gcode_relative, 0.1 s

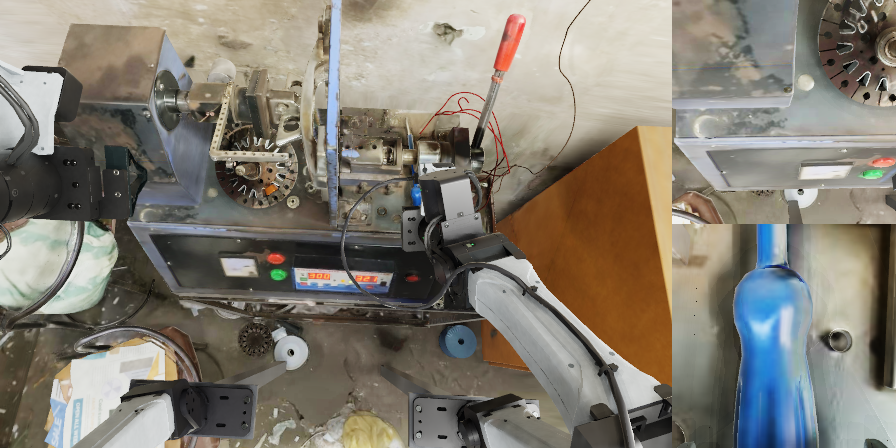R 331 -142 40, 50 5 -86, 11 -99 0, 47. L 279 271 305, 48 -1 -88, 0 -100 1, 98. Camera 117 -1 710, 28 1 -96, 5 -100 0

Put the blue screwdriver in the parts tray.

T1 G91 G1 X0.8 Y0.0 Z-2.2 A0.0 B0.0 C0.0 S45.9
